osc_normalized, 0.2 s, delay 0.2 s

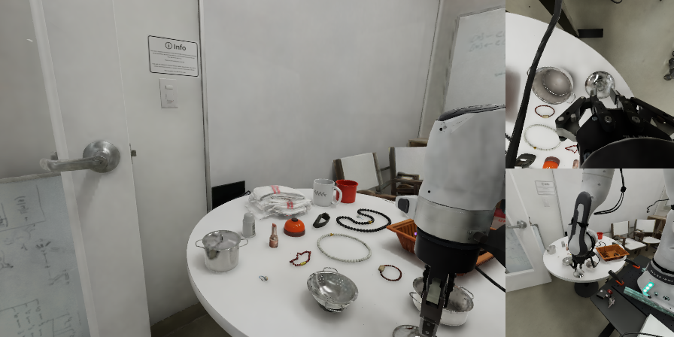R 421 188 57, -1 0 -100, 3 100 0, 33. Camera 430 639 403, 61 -75 -25, -78 -63 1

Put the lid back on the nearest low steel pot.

[-0.001, -0.004, -0.003, 0.000, 0.000, 0.000, 0.22]
